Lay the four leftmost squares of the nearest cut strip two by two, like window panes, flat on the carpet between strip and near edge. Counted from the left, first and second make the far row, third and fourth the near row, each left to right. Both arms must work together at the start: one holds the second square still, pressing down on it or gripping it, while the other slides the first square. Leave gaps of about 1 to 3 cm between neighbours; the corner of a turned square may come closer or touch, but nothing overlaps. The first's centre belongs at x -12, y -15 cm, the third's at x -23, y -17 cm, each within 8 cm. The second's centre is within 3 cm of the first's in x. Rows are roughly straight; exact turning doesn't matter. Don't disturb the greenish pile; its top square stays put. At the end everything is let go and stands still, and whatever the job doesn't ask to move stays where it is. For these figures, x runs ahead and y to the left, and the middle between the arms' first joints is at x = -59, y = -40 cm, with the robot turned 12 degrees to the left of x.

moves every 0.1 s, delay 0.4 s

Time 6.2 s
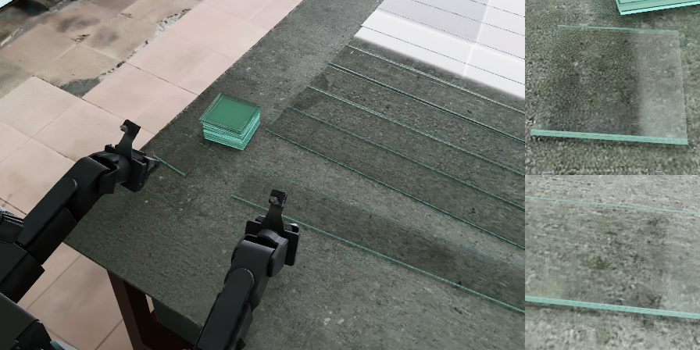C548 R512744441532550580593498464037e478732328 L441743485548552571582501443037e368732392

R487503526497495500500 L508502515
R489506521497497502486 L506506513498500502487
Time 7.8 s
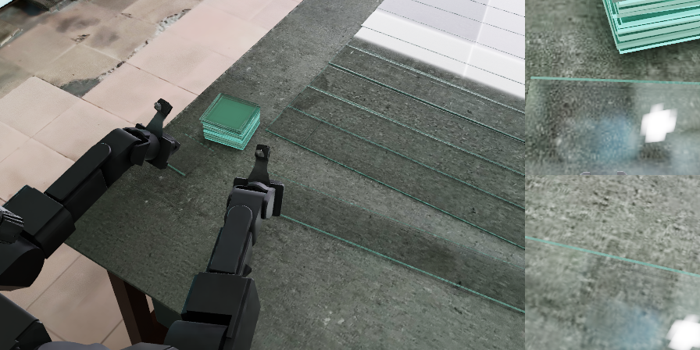C548 R502750470518561577597500477008e487716356 L452749500546563563581500441009e379723411

R498501500
R497500501
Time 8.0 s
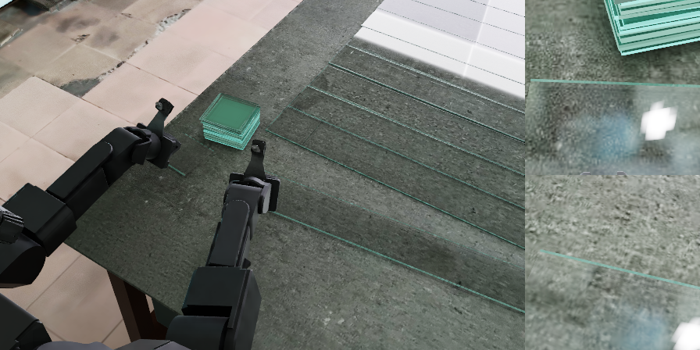C548 R500749473517561578598500479008e488714358 L452750501546563563581500441009e380722411

R497500501
R497500501
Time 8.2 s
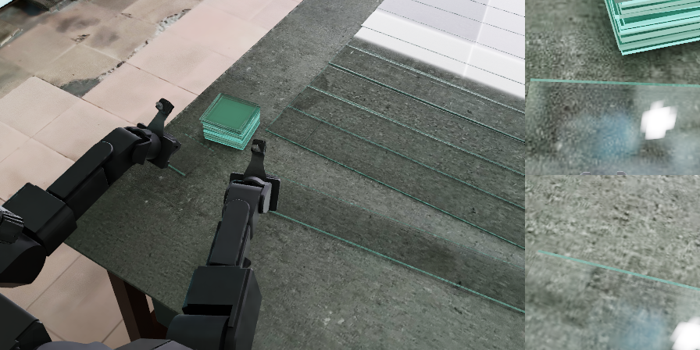C548 R500750473517561577598500479008e488714358 L452750501546563563581500441009e380722412

R498500501 L499499502
R497500501 L499499502
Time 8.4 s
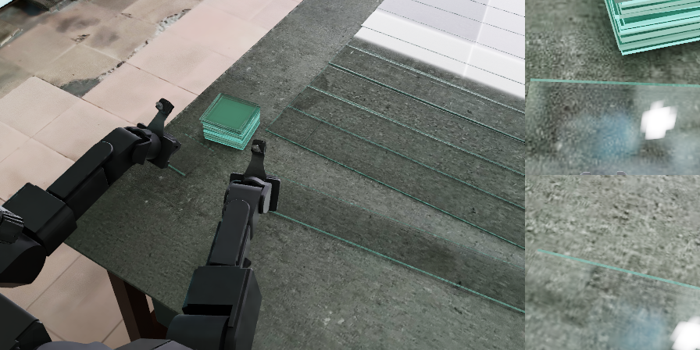C548 R500750473517561577598500479008e488714358 L452750501546563563581500441009e380722412

R498500501
R498500501
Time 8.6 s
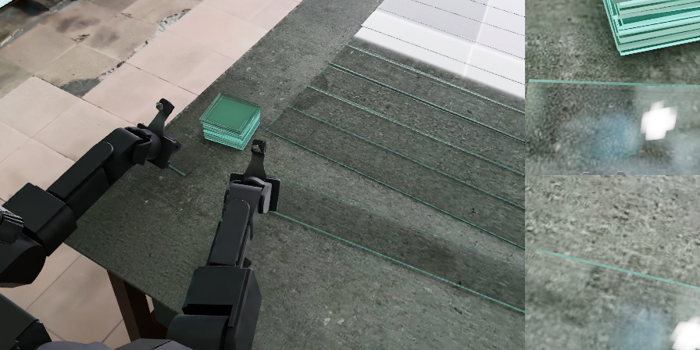C548 R500750473517561577598500479008e488714358 L453750501546563563581500441009e380722412

R498500501
R497500501
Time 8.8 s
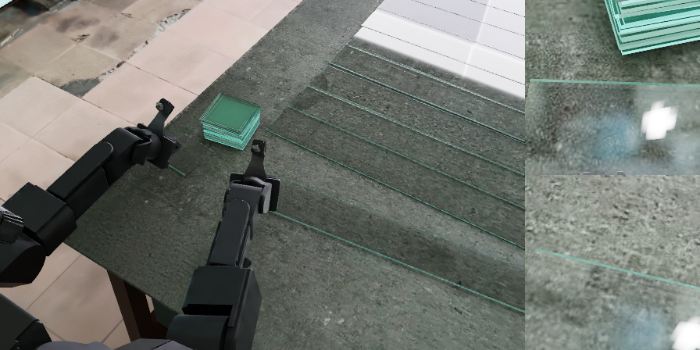C548 R500750473517561577598500479008e488714358 L452750501546563563580501441009e380722412

R498511504 L505503505
R500522506 L509507511
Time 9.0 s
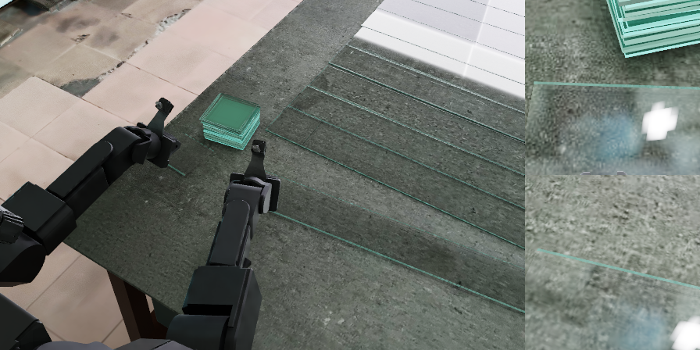C548 R500750472517561577598500479008e488714358 L452750502546563563581501441009e380722412

R498524503 L509513511
R492519501497499502500 L507519506
R495513498 L504523499497501501500
R501512494 L503522495497501502500
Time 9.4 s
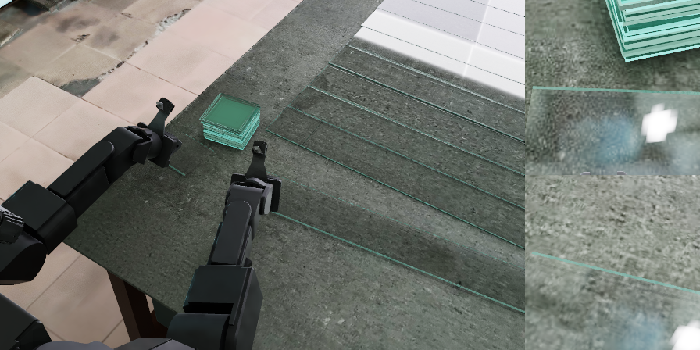C548 R502752473518560578598499478008e489713359 L453750503546562563581501441009e381721413

R501511493 L503515497
R500510494 L504512497
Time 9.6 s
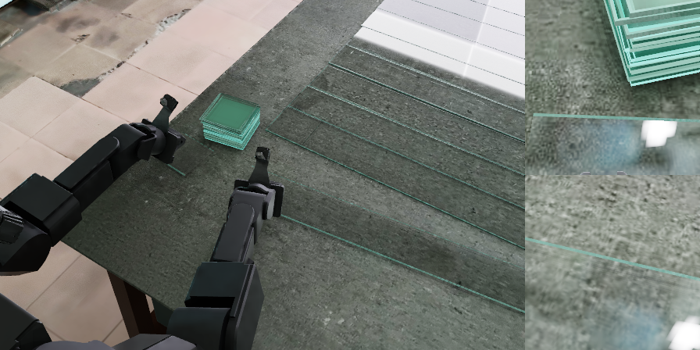C548 R502756473518561577598499478008e489712360 L455751507547561564581500441009e382719416

R500510494e505499498 L502513489
R500510494e506499498 L499513480
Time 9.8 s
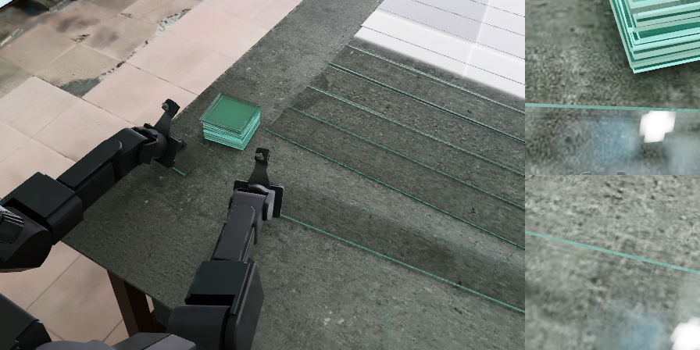C548 R502757474517561578598499479008e489711361 L455756507546563563580500440009e383718417

R503509493498500498500 L498512469
R503509493 L496514460
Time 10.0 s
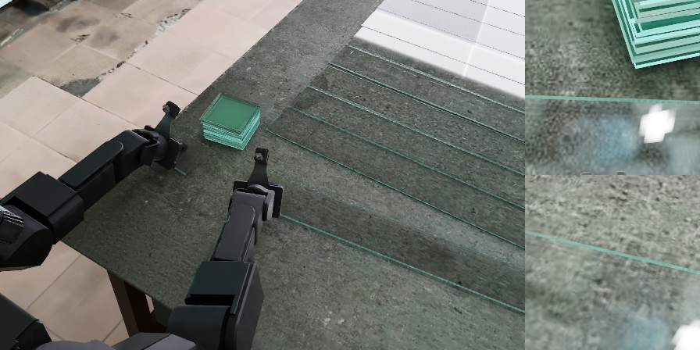C548 R502757474516560578598500480008e489711361 L455757507547562563580500440009e383717417

R503510493 L496512457
R503510493 L499512454498500500500
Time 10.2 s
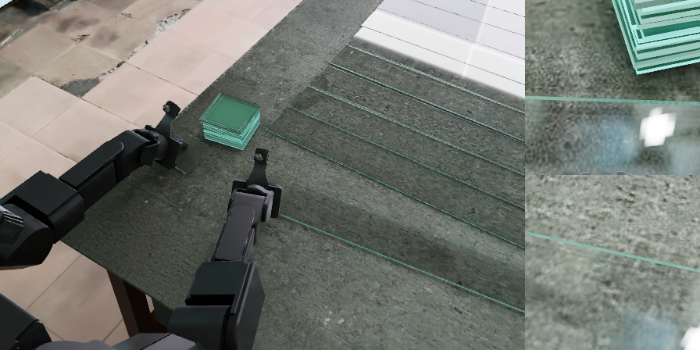C548 R501757474515560579598502480008e489711361 L455757507547561564580500441009e383718417

R503510493 L502512452
R503510493 L504512450
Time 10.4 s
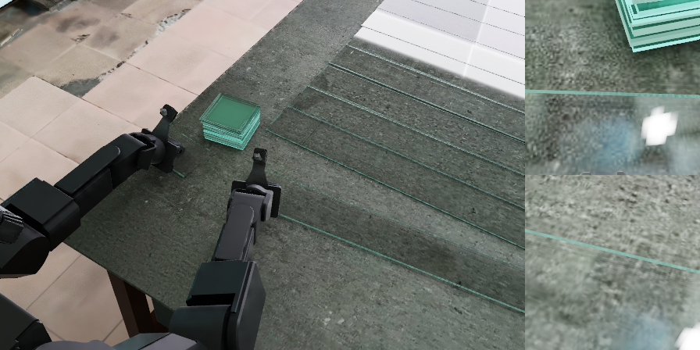C548 R501757474515560579598501480008e490710361 L453757504546561564581501441009e381720413

R503510493e506499498 L501512451
R503509493e506498498 L501512451
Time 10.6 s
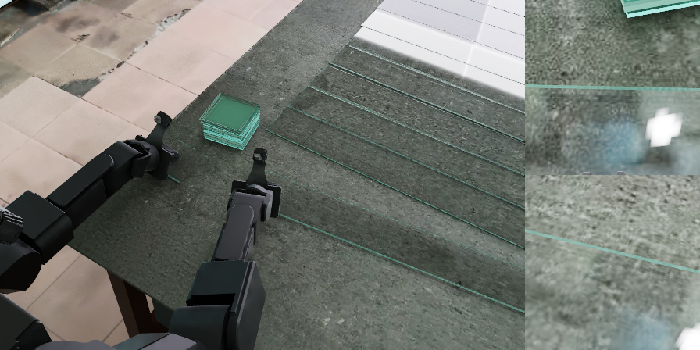C548 R501757474516560579598501480008e490710361 L450757498545561565581502442009e378724408

R503505494497499498500 L501512452
R502502494 L501512452497500500500
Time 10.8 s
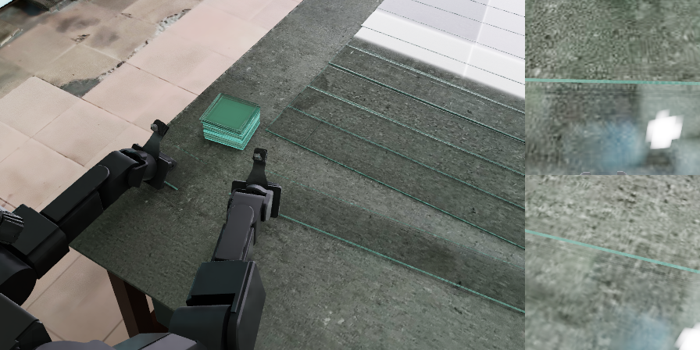C548 R501757474516559579598501480008e490710361 L450757492545561565582502442009e376728403

R503502495 L501513458
R502502497 L502512463497501500500
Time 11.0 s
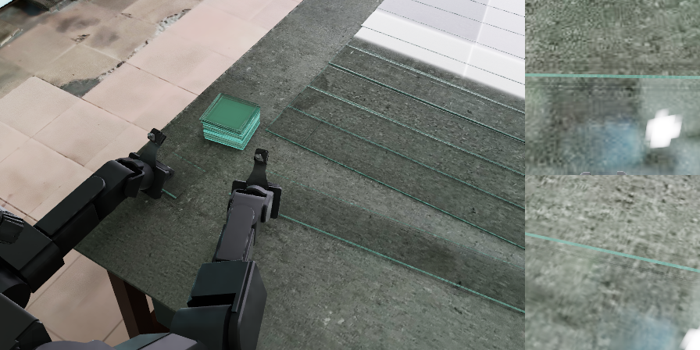C548 R501757474515559579598502479008e491710361 L449757485545561565581502442009e374730397

R501500498 L502506474497501501500
R500497498 L503499481497501501500
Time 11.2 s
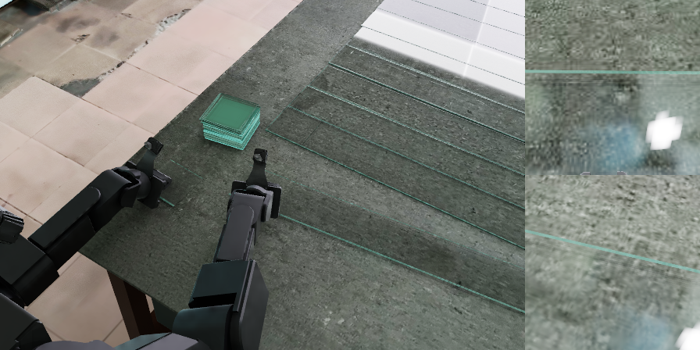C548 R501757474516560578598501480008e491710361 L448757479545560566582502442009e372733392

R501495498 L504489486e499501497
R500496498 L505479489e499500499
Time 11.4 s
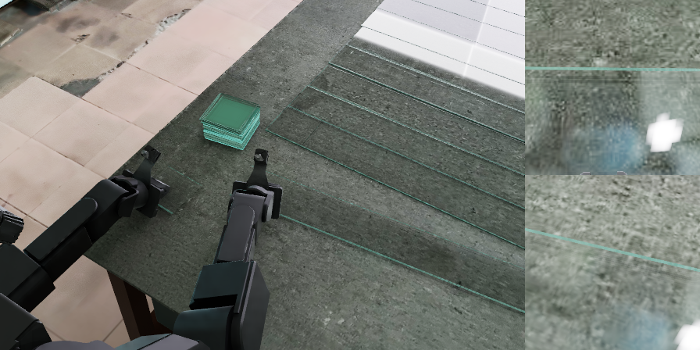C548 R501757473516560578598501480008e492710360 L448757474545560566582502442009e371734387

R500495500 L512478493500503498500
R499493501e506496500 L517482498501503498500
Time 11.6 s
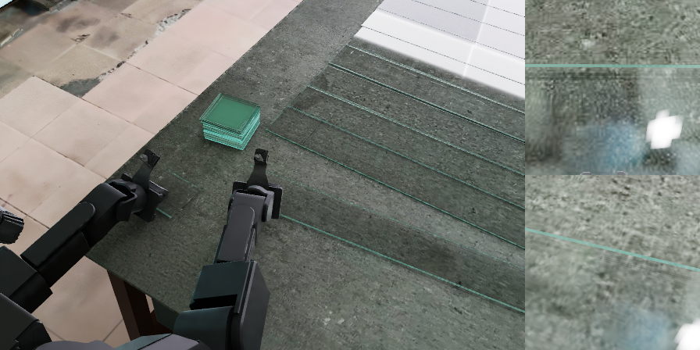C548 R501757473516561578598500480008e492710360 L447757471545561565581502442009e370735386

R499492501e507496500 L528486501501505499500
R501491502500498497500 L539486503501507498500
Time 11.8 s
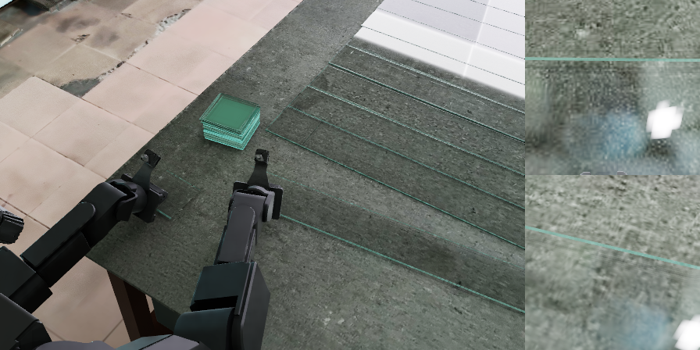C548 R502757473516562577598500479008e492710360 L448755469544564563581502442009e371735386

R501491503 L528493503500505499500
R501485503 L530501498498506499500
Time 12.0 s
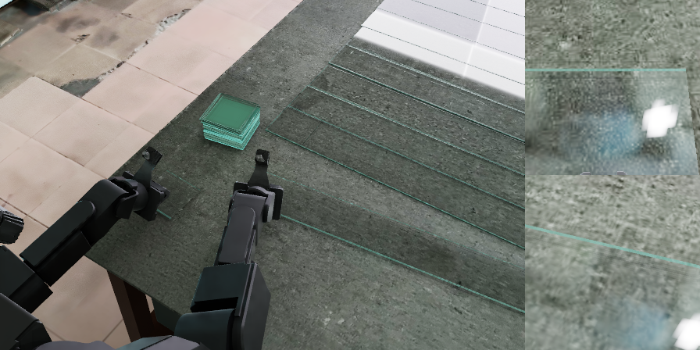C548 R501757472516562577598501479008e492710359 L450752468545564562580501441009e371734386

R501479503 L538504496498507499500
R501479505503500499500 L533503496498505499500
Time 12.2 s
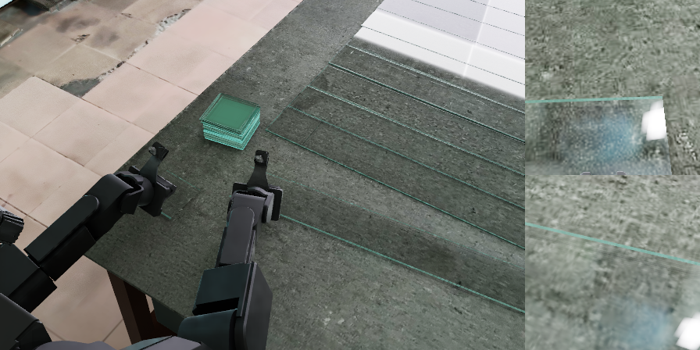C548 R501757472516562577598501479008e493710359 L454749470548562562578502437009e373733389

R506482502503500499500 L536499496499506498500e518491515
R512484498 L538503497499508499500e518489518
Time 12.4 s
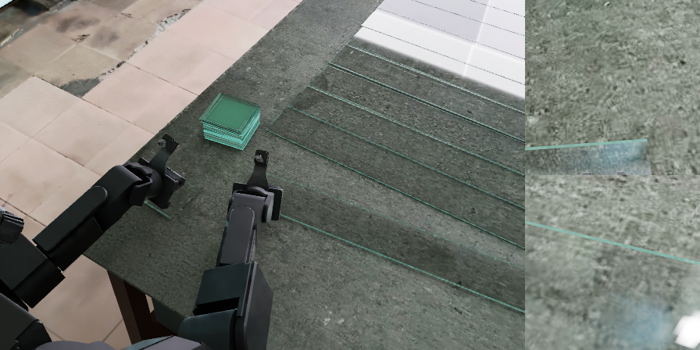C548 R501757471516563576598500479008e494710359 L458747472550562561576503435009e376732393

R513486498 L528505498499506501500
R520489493503502500500 L526502502499504499500
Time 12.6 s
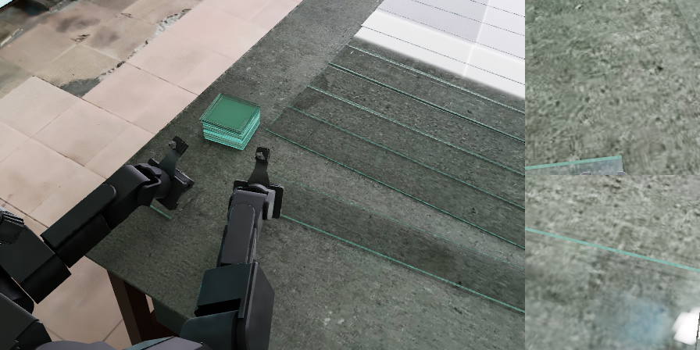C548 R502754471516563576598500479008e494710359 L464748472552563558573503432009e378731396

R524489490503502500500 L534504498499506499500
R524490491502502500500 L533503496498505500500
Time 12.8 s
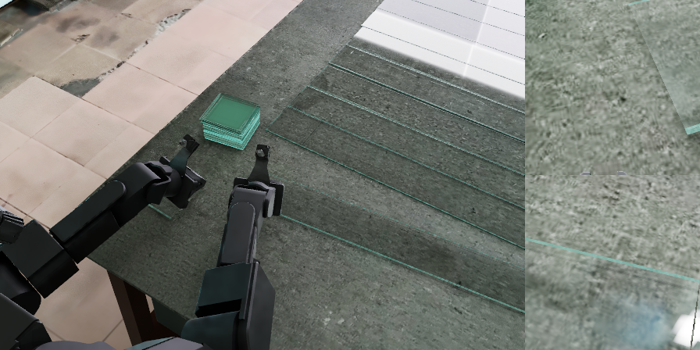C548 R503752471517563576598500479008e495710358 L471748472556562555569502428009e382729399

R524493491 L533500493498505499500
R517493494503501501500 L530502492498506498500e516489511
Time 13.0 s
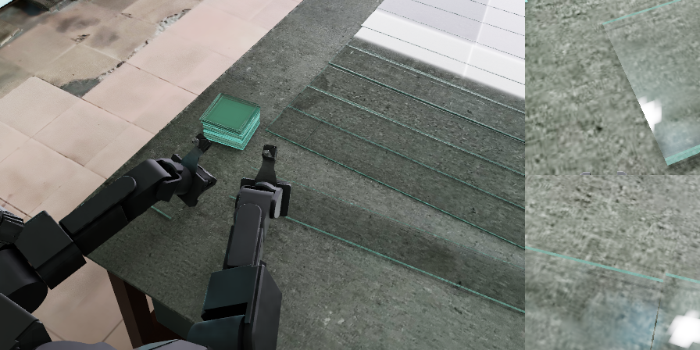C548 R506751470518562576598499478008e497710356 L475748474557562554567503426009e384727403

R516493495503502500500 L526504493498505499500e514489511
R515495495 L520502496500504501500
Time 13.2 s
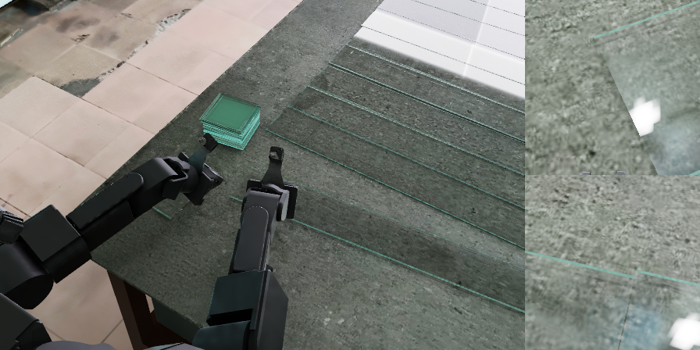C548 R511751467519562576597499477008e499710354 L479749475558562552565503424009e387725405

R511495497 L516502497
R509494498 L516502495498503499500
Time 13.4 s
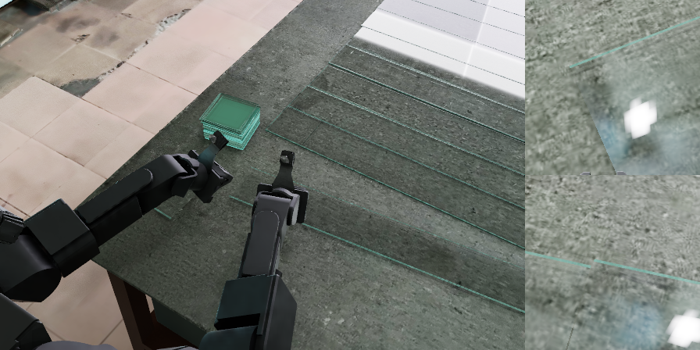C548 R515751465519562576597499476008e502710352 L484749475561562550562502422009e390722408

R509495498 L518500491498503499500
R509495498 L518499492499502499500
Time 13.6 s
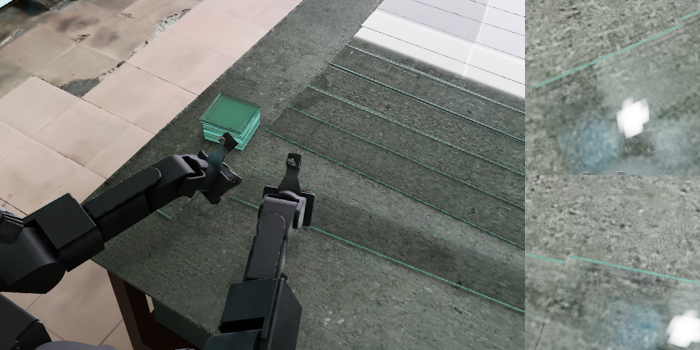C548 R518751464520562576597499475008e503710351 L488749475562562548559502420009e392720410

R509495498502502500500 L519498491499503499500
R509495498 L518499491499503499500e509493505
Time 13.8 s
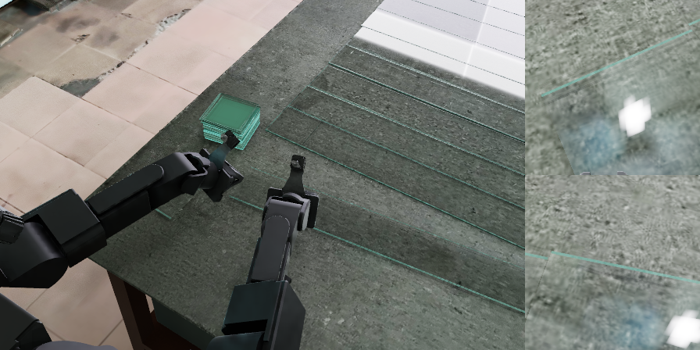C548 R520751463520562576597499475008e504710350 L489750477562562547559503419009e393719412

R506496499 L516498491e508493505
R505496499 L509500494
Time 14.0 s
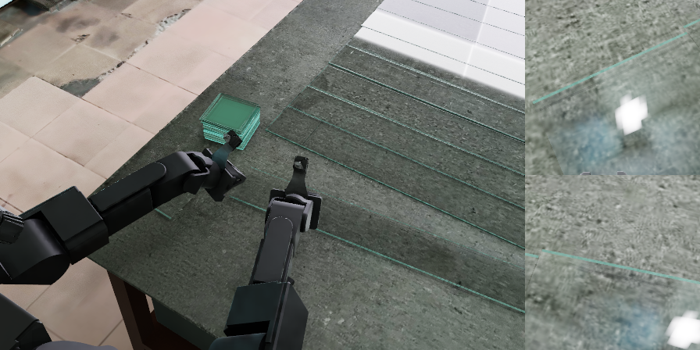C548 R521751462520562576597499475008e504710349 L490750477563562546558502419009e394718413

R503495501 L505501495
R502495501 L505500495
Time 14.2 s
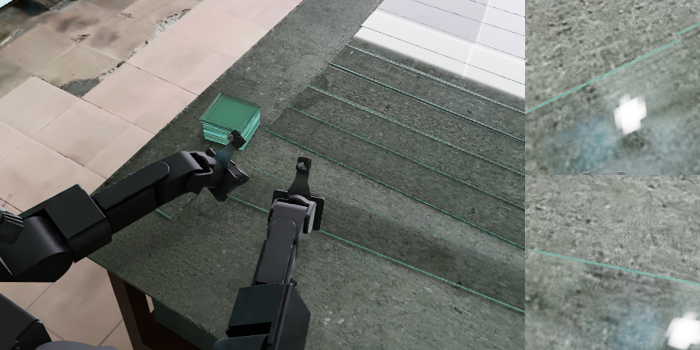C548 R523751462521561576597499474008e505710348 L493750477564562545557501418009e396717414

R501495502 L506499495
R501494502 L505499495
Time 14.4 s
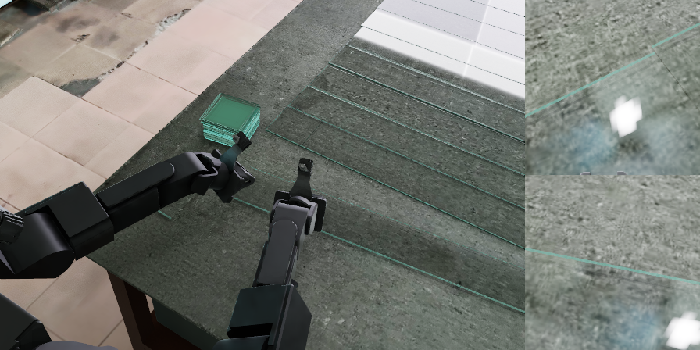C548 R524751461521561576597499474008e505710348 L495750475565562544555501417009e397716415

R501494502 L505499495
R501494502 L506499495
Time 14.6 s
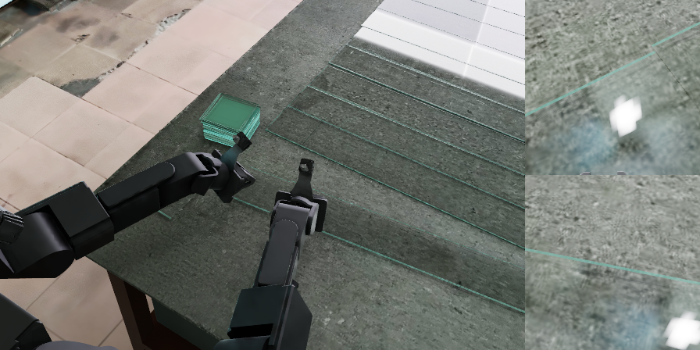C548 R524751461522561576596499474008e505710348 L495750475565562544556501417009e397715415

R501494502 L505499495
R501494502 L505499495
R500496501 L505498495
R500496501 L506498495
R499497501 L506498495
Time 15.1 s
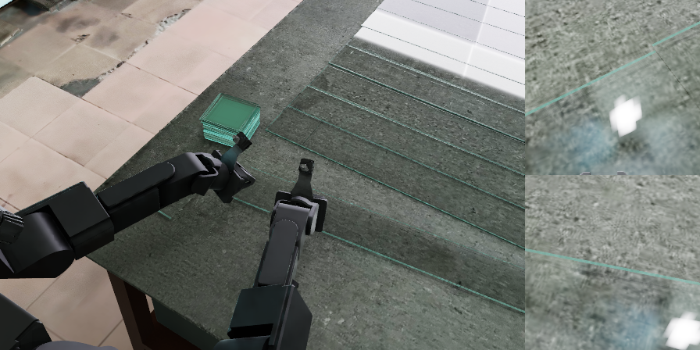C548 R524751461522561576596499474008e505710348 L495750475565562544556501417009e397715415

R500498501 L505498495
R500498501 L505498495
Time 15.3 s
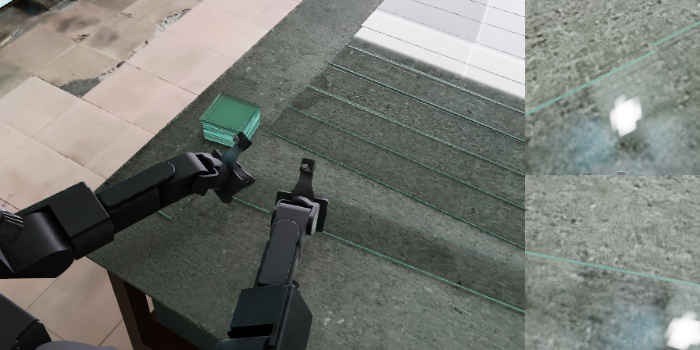C548 R524751461522561576596499473008e505710348 L495750475565562544556501417009e397715415

L506498495
L506498495
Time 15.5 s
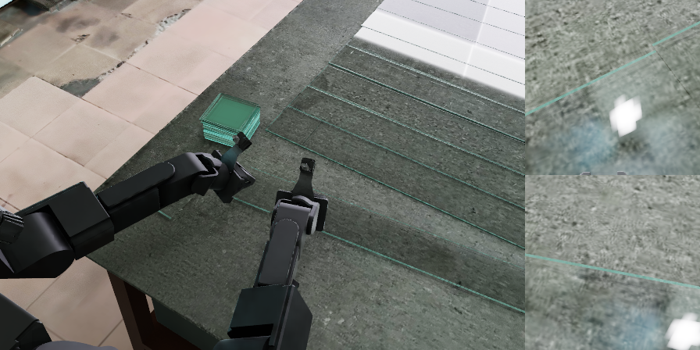C548 R524751461522561576596499473008e505710348 L495750475565562544556501417009e397715415

L505498495
L505499495
L506498495
L506498495
L515502500
L524505505
L526512504
L527517496
R503503510 L517523489497502502500
R506506520 L507523488497501503500
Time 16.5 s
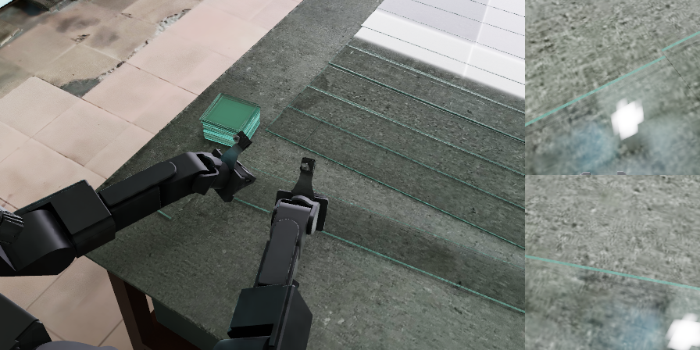C548 R524750461522561577596499473008e505710348 L496751478565561546557502418009e398713416

R507515521 L505518490
R499522519 L509513490
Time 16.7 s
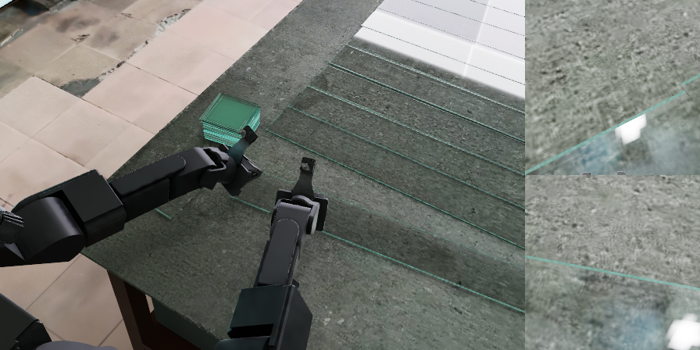C548 R524750461522561577596499473008e505710348 L500751482565560547557502418009e403709419

R495526508497499502500 L508512487
R497526499495500501500 L506512485498502502500
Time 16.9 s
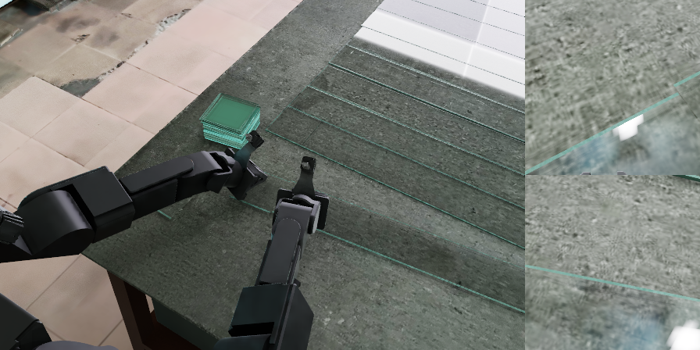C548 R526750463522559578596499474008e506708350 L501756481565561545557501418009e406706420

R498520497497500500500 L501511480498503501500
R495516501 L494512475498504501500
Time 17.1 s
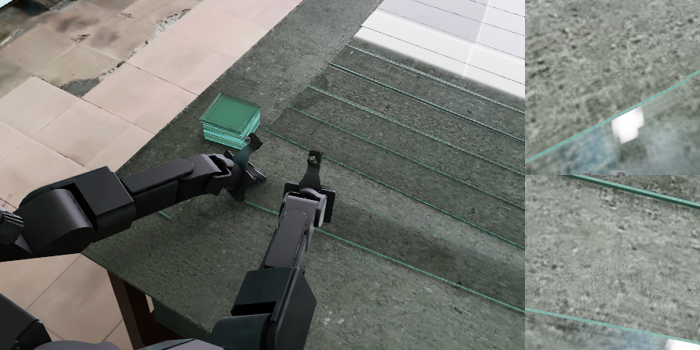C548 R528751468522557579596499473008e505704355 L501757482565560546557501418009e407705420

R486512496 L483514468499506501500e467530487
R480514487496499500500 L473514467499506502500e458532487
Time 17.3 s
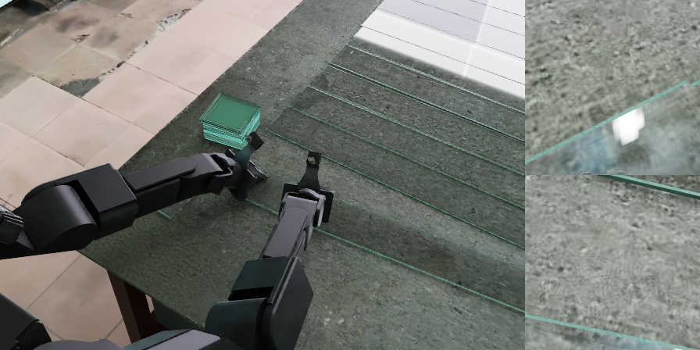C548 R528755469522559578596500473008e504702359 L502757483565560547557502418009e408704421

R471514477498497500500 L467513472501506503500
R472513469498498500500 L469513470499506501500
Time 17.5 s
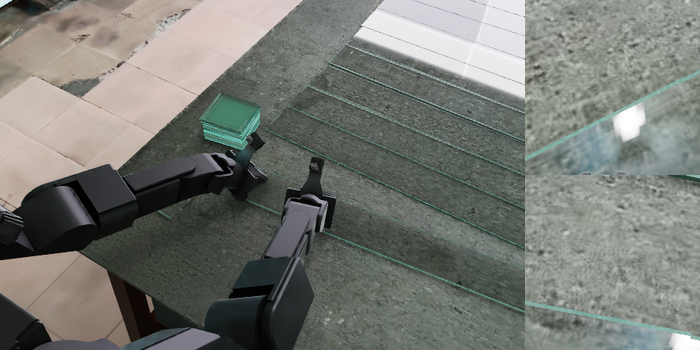C548 R530757469522558578596500473008e504701360 L502757481566561545556501417009e407706420

R481514473498498499500 L478513474498504501500
R480514473497498499500 L476513476498503502500
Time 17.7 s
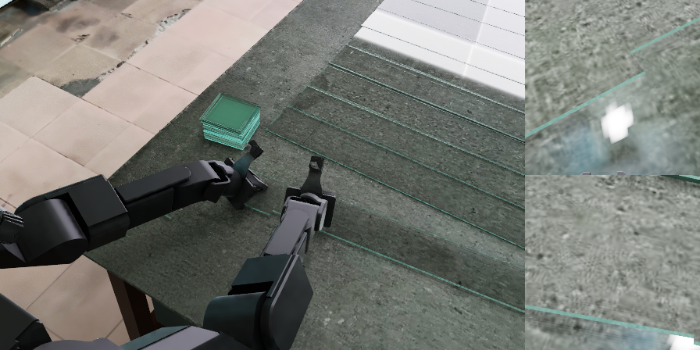C548 R528757469522559578596501472008e503702359 L500757475568560542552500415009e402711418

R477515467495499499500 L473513472498505502500
R479515471497498499500 L476513477499504502500
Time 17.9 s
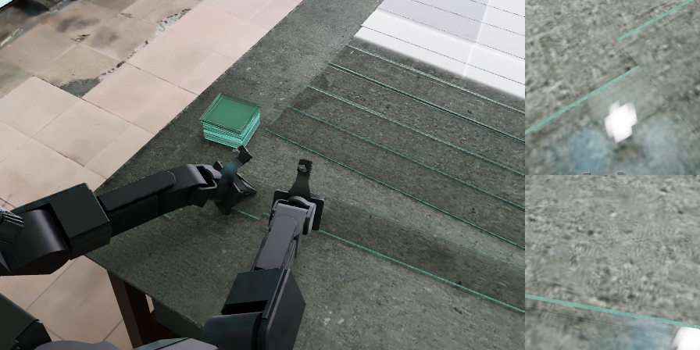C548 R522757466521559578596502473008e502708354 L495757471569560540549502413009e394715416

R480514471497498499500 L475513477498504502500
R479515466495499499500 L473513472498505502500
